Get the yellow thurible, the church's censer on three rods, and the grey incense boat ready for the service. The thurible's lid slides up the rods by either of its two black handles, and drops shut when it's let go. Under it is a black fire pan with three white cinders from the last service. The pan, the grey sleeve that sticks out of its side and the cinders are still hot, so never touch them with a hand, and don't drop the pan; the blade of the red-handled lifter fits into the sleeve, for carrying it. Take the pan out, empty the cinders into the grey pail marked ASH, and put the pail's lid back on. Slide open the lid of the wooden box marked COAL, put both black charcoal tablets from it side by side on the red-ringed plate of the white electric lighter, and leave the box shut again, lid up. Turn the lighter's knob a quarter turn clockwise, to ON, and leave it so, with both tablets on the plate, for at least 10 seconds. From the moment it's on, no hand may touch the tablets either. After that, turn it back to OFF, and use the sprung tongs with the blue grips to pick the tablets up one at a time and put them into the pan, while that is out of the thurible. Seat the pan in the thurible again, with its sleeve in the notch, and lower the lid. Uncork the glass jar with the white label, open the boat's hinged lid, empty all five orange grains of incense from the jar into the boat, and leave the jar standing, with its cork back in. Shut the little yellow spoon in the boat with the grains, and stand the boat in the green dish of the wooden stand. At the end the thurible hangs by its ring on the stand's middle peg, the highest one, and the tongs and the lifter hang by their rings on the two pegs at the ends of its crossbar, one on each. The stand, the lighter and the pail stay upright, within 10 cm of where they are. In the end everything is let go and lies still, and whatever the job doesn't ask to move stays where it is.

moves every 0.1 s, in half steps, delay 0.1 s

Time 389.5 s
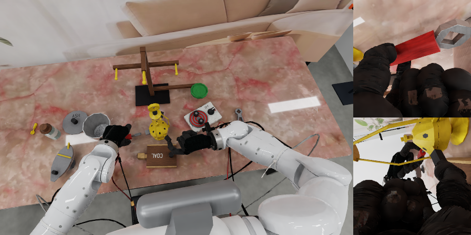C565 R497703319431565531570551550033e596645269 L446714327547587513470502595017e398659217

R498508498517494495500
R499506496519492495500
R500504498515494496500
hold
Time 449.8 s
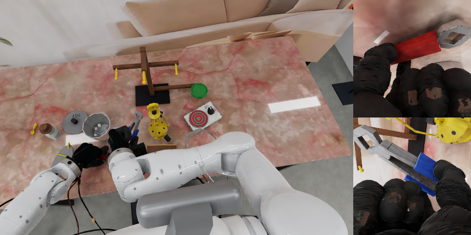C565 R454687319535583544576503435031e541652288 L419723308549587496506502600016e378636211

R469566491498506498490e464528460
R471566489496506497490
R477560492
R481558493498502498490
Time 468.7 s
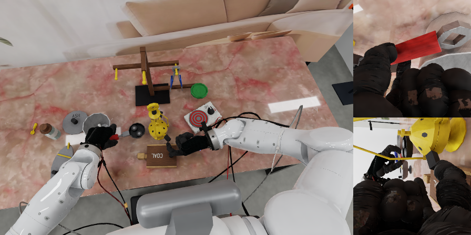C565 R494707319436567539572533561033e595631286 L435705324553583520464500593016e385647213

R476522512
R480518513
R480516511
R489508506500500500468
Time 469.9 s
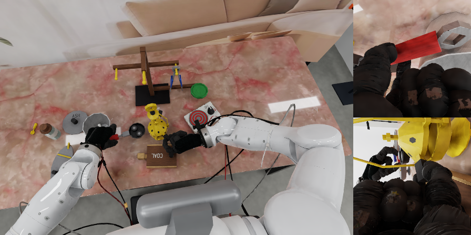C565 R489705321437567538572533561012e593631288 L435705324553583520464500593016e385647213

R499446506
R499450506
R501468506
R501486506
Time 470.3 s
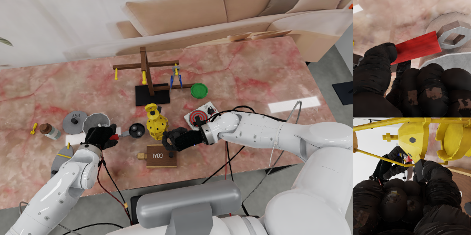C565 R489698321436567538571533562012e596628288 L435705324553583520464500593016e385647213

R501496504
R499496504
R499496504
R499496504
R499496504
R499496504
R499496504
R499498504
R500498502
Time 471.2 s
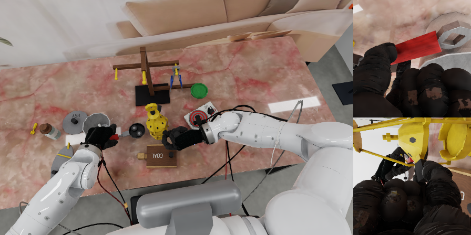C565 R489697322436567538572533562012e596627288 L435705324553583520464500593016e386648213

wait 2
L519504505500502498490
L539506510501502494490
L547506511501502494490
L543504511501502496490
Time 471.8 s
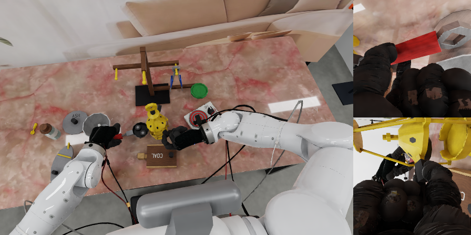C565 R489697322436567538572533562012e596627288 L440706326555581520465501594016e388650215

L543502511
L541500512
L541498512
L541498512
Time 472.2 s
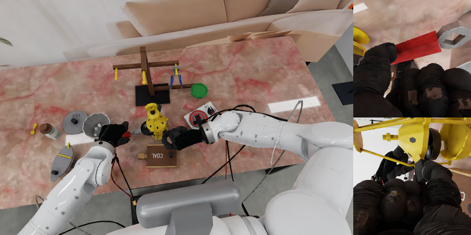C565 R489697322436567538572533562012e596627288 L449707328555581520465501594016e393655218

L541500510
L541500510
L525510506
L510518504
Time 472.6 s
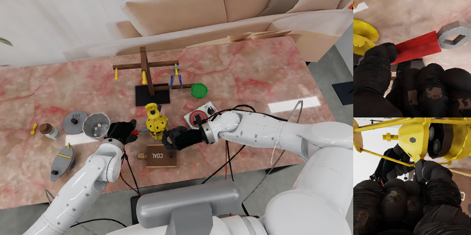C565 R489697322436567538572533562012e596627288 L456707330556581520465501594016e396658221

L500524500
L502522500
L502524498
L502526498
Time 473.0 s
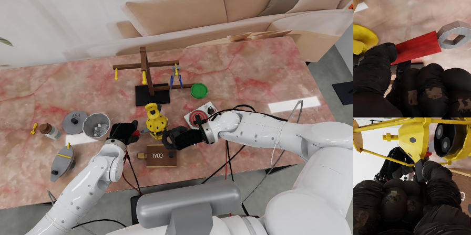C565 R489697322436567538572533562012e596627288 L455712330556581520465501594016e398659222

L502516498496498510490
L504506499495496517490
L496496497498500510490
L483498493
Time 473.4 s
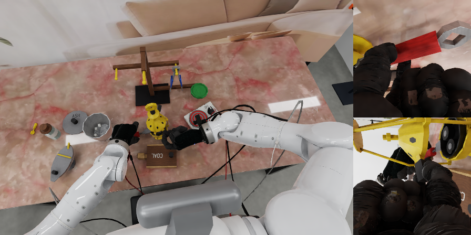C565 R489697322436567538572533562012e596627288 L455714330549585519463500593016e398659223

L467502491
L469500491
L479500493
L485496494
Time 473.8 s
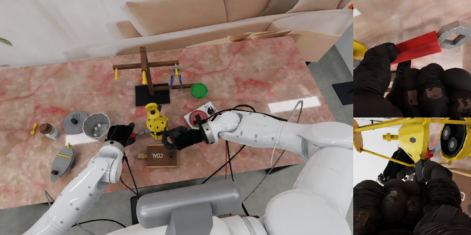C565 R489697322436567538572533562012e596627288 L450714329549585519464500593016e396657221

L485494494
L484494496
L484496496
L484496496
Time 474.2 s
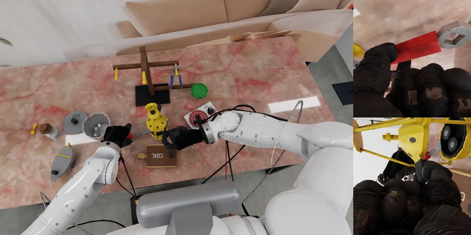C565 R489697322436567538572533562012e596627288 L447714328549585519464500593016e394656220

L484496496
L488496496
L494496497
hold
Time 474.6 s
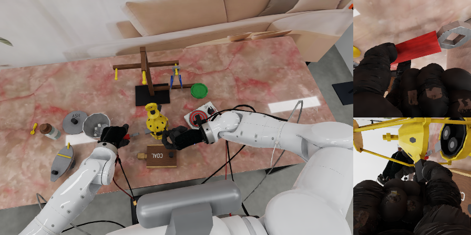C565 R489697322436567538572533562012e596627288 L445713327549585519464500593016e392654219

hold
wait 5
R500524500 L505494483507508509490
R500548500 L508488465513518520490
R500558498 L510490461514522525490
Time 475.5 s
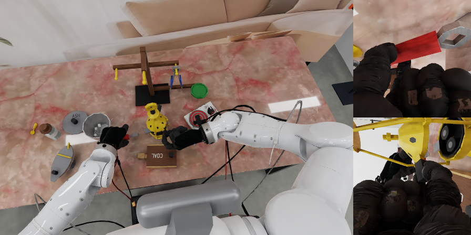C565 R489701322436566539571533562012e594629288 L445711324543588521470492595016e390652218

R501556496 L509488469516522525490
R501546496 L506486487516524525490
R501540496 L504488499516524525490
R499522496498500500522 L500484512518522525490
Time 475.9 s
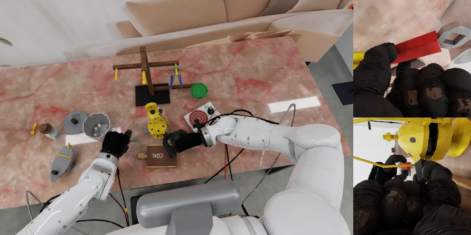C565 R489710323436566539572533562012e590633289 L446708321530592526489476597016e386648217

R499510496498500500522 L499486518516522525490
R501502496500500500515 L499486522516522525490
R501502496 L496486524516522525490
R516488488 L497486522516524525490
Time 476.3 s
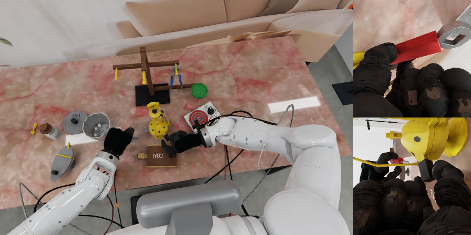C565 R489711322436566539572533562029e591633288 L446704325519592534511464593016e384646219

R532472479 L494486523518522525490
R540466478 L494486523518522525490
R538466480 L497486522516522527490
R522480487 L494486523518522527490
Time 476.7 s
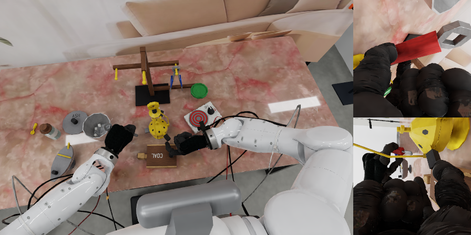C565 R496704318436566539571533562029e596630286 L446701330508590543534457584016e382644223

R509494497 L496484524518522525490
L494486523516522525490
L496486526516522525490
L494486525518522527490
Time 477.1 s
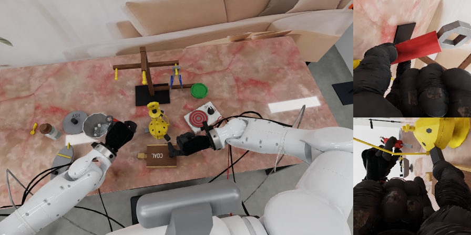C565 R496703318436566539572533562029e598628285 L446697335500583556558455568016e380642226

L494484523518522525490
L494484523518522525490
L492486525518522527490
L492486525516520525490
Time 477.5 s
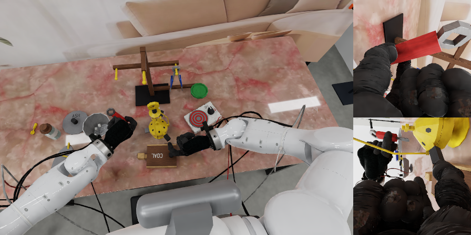C565 R497703318436567539572533562029e598628285 L446694339496576565574458552016e379640229

L494484525518520525490
L493484529518522525490
L493484531516522525490
L492482541518520525490
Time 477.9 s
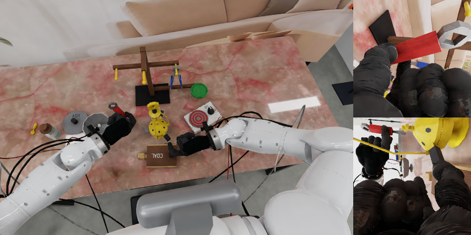C565 R497703318436567539572533562029e598628285 L445691344495566575588468534016e379639234

L495482546518522525490
L492484551517520523490
L490484551515516519490
L493486545512512514490
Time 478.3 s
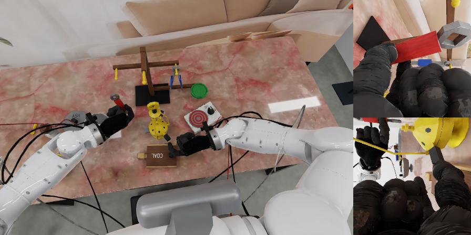C565 R497703318436567539572533562029e598628285 L444688353497555584597481516016e380638240

L496492528507506509490
L498494524505504507490
L499498522505506505490
L499494522505504505490
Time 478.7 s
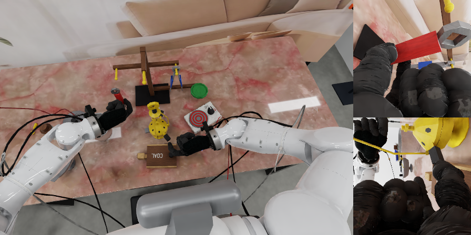C565 R497703318436567539572533562029e598628285 L443687358498552586598485512016e381638244

L497496518503502505490
L500496516503504505490
L497498518503504505490
L499496518504504503490
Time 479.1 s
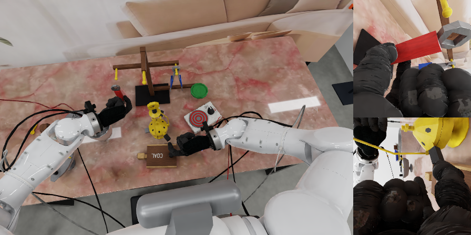C565 R497703318436567539572533562029e598628285 L443686361498550587599488509016e382638247

L500496514
L499498508
hold
hold
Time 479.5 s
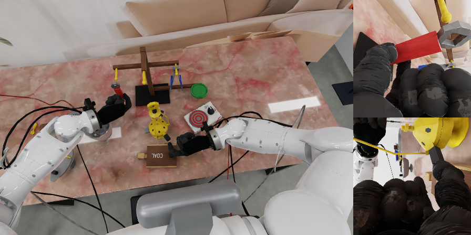C565 R497703318436567539572533562029e598628285 L442686362499549587599489508016e383638248

hold
L502500512502500502490
L500500524
L499500530
L497500534500500502490
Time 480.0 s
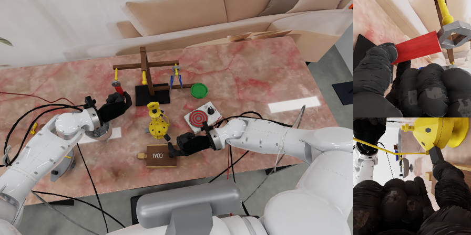C565 R497703318436567539572533562029e598628285 L442686366498549587599489508016e385639251

L499500534
L497498532
L499500520
L497500518
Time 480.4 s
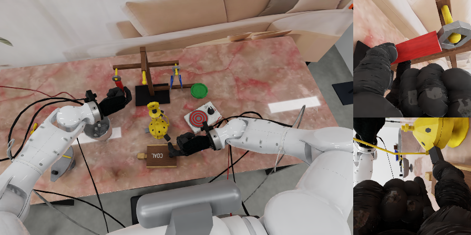C565 R497703318436567539572533562029e598628285 L442686372498549587599490508016e388639256

L500500516
L499498518
L500498516
L498502514
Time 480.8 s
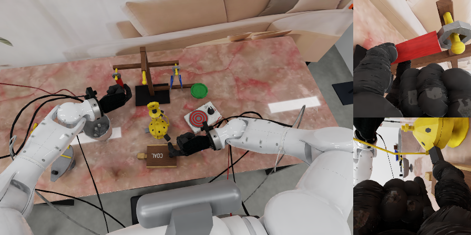C565 R497703318436567539572533562029e598628285 L442686375498549587599490508016e389640258

L498506514
L500506512
L501502506
hold
